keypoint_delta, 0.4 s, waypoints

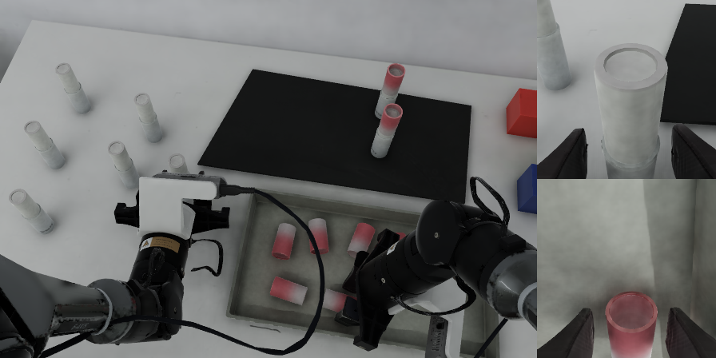R 101 657 179, -34 94 -2, -31 -14 -94, 38. L -119 646 341, 4 39 92, 100 0 -5, 44. Camera 681, 0 88 47, 100 0 0

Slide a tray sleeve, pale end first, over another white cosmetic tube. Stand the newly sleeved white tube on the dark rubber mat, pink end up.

R500500500493497479507503521 L500500500467499502533499499
